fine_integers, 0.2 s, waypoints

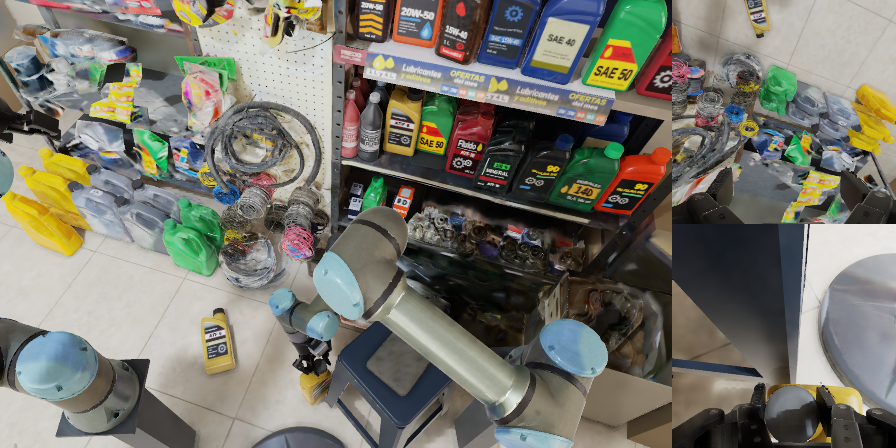R 167 6 251, -29 -31 -90, -72 70 0, 44. L 372 532 1026, 49 -2 -87, -1 100 -3, 87. Camera -293 -24 1635, 59 -2 -81, -3 -100 0
16732,585,25066,10569,-25141,2426,4445,37184,53248,102589,-192,26301,-309,8749

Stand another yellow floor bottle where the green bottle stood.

16723,603,25780,10571,-25135,2439,477,37185,53248,102588,-192,26301,-308,8759
